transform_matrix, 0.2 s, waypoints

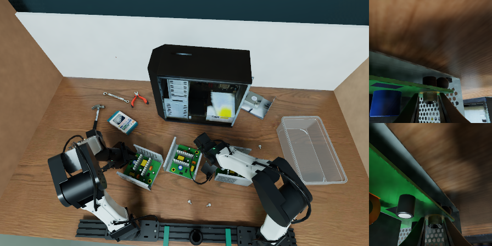R 319 -96 31, 39 -28 -88, 58 82 -1, 16. L 297 302 30, 26 -57 -78, 91 41 1, 17. Camera 6 48 870, 50 3 -87, 6 -100 0
right matrix: -0.716 0.578 0.391 0.319 0.503 0.816 -0.284 -0.096 -0.483 -0.007 -0.876 0.031; gripper: 0.016
left matrix: -0.312 0.913 0.264 0.297 0.710 0.408 -0.573 0.302 -0.631 0.008 -0.776 0.030; gripper: 0.017

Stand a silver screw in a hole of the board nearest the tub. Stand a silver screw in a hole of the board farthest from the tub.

right matrix: -0.696 0.583 0.419 0.329 0.532 0.811 -0.245 -0.089 -0.482 0.052 -0.875 0.064
left matrix: -0.308 0.914 0.266 0.297 0.715 0.406 -0.568 0.303 -0.627 0.015 -0.779 0.034; gripper: 0.016
